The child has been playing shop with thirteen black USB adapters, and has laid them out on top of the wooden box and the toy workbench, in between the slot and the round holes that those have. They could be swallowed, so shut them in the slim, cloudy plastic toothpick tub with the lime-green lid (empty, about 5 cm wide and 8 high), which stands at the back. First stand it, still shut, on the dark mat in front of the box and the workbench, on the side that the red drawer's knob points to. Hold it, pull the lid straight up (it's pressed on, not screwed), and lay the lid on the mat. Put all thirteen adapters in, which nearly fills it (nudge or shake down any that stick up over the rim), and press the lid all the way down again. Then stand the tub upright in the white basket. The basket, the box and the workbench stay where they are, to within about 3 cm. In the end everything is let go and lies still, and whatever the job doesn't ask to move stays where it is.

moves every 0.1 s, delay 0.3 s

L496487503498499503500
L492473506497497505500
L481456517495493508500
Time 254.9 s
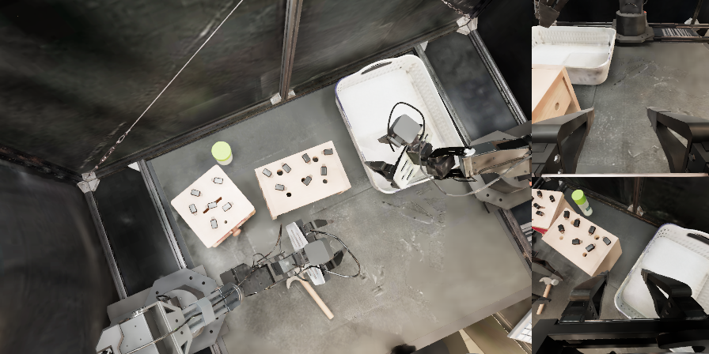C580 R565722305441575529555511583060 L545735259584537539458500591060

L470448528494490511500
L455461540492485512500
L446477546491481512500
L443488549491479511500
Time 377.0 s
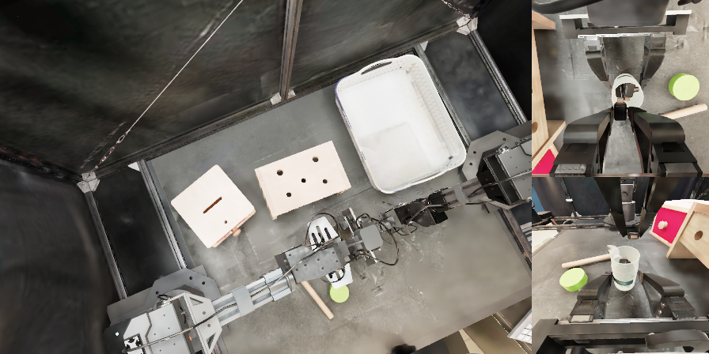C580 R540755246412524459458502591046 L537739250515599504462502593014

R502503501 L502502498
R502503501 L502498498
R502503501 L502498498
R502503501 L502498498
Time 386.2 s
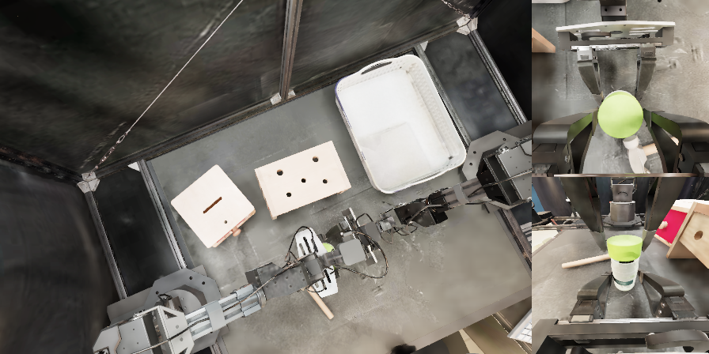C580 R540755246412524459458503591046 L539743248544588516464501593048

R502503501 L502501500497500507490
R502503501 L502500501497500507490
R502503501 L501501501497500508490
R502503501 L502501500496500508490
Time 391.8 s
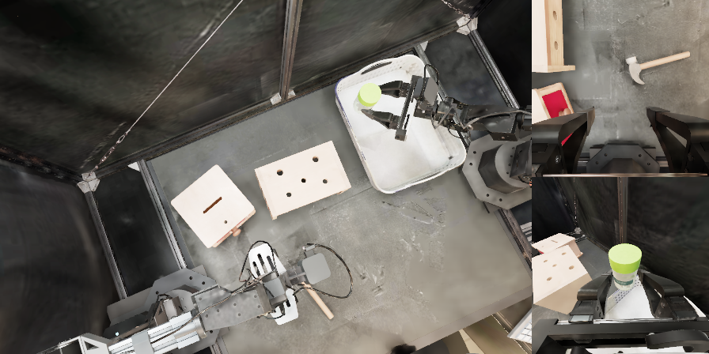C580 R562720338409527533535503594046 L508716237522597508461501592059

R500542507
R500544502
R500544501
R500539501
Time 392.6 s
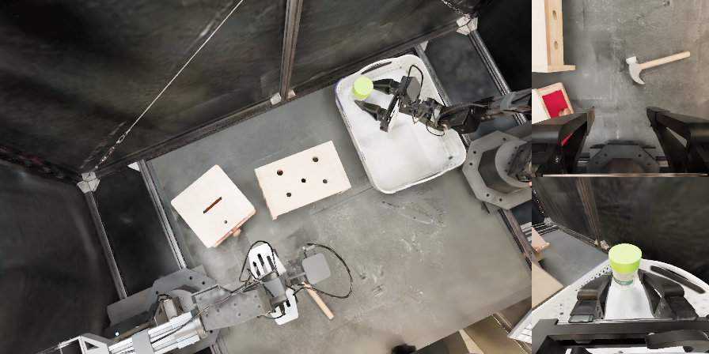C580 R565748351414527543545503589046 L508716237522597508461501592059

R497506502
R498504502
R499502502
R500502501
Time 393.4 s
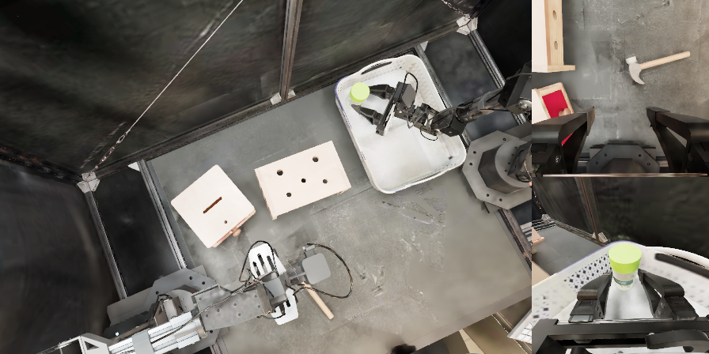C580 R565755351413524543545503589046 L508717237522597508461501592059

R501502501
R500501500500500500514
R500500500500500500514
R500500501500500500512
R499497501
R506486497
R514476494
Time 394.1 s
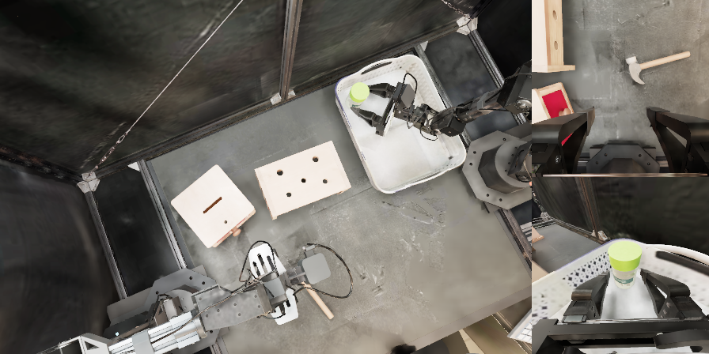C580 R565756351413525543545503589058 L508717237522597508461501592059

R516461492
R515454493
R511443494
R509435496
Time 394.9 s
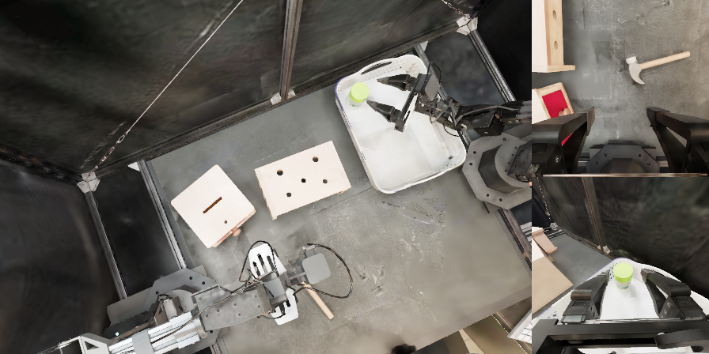C580 R572734348413526543545503589058 L508717237522597508461501592059

R496490500
R495490500501500503500
R495490500501500503500
R495490500502499503500
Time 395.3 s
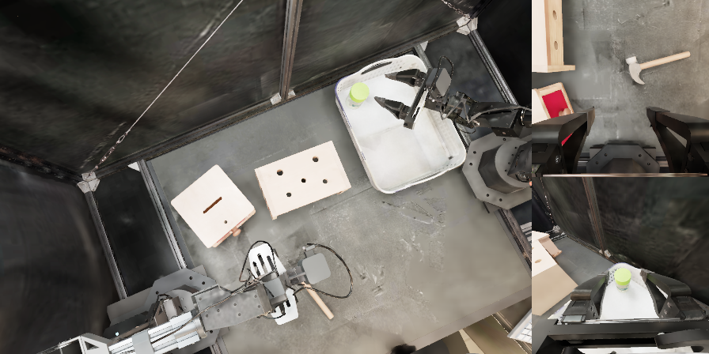C580 R574728347414527543545503589058 L508717237522597508461501592059

R496493500
R498495499
R499497500
hold
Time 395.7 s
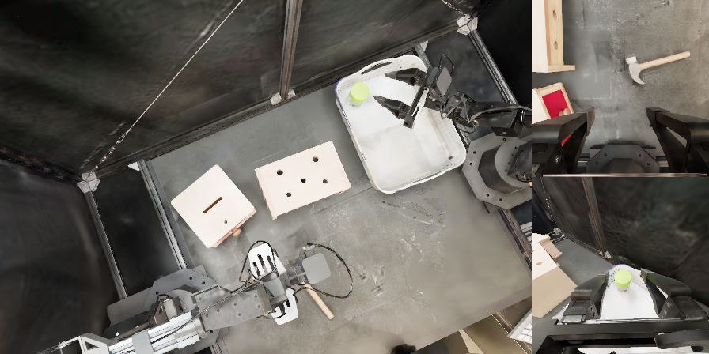C580 R573726348413526543545503589058 L508717237522597508461501592059

hold
hold
hold
hold
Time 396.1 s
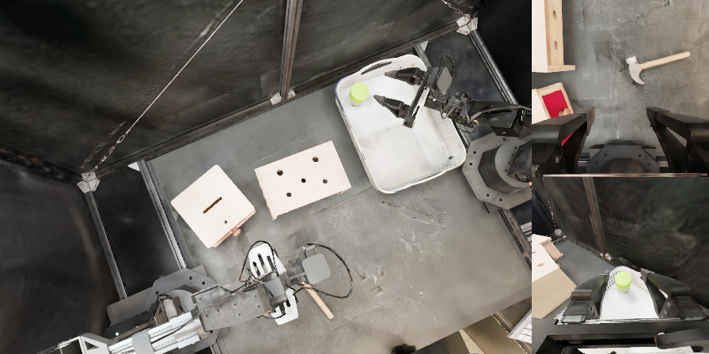C580 R573725348413524543545503589058 L508717237522597508461501592059

hold
hold
hold
hold
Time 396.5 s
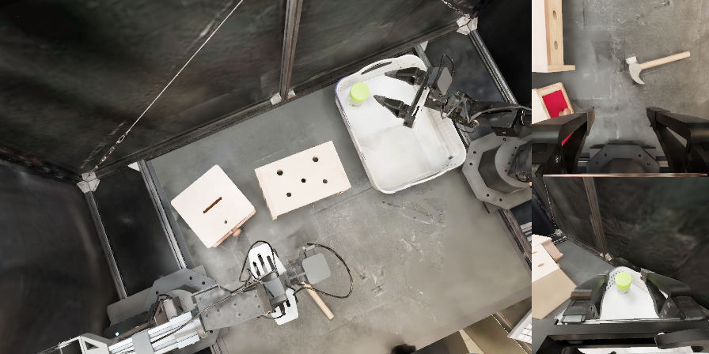C580 R573725348413524543545503589058 L508717237522597508461501592059

hold
hold
hold
hold
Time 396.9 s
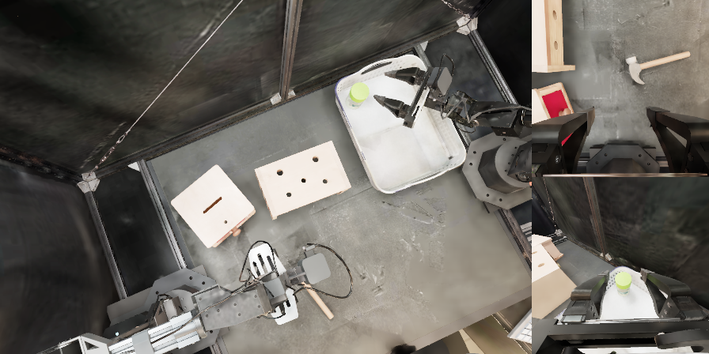C580 R573725348413524543545503589058 L508717237522597508461501592059

hold
hold
hold
hold
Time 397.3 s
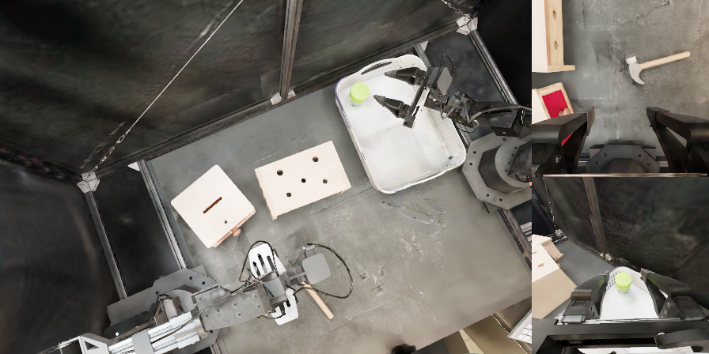C580 R572725348413524543545503589058 L508717237522597508461501592059

done
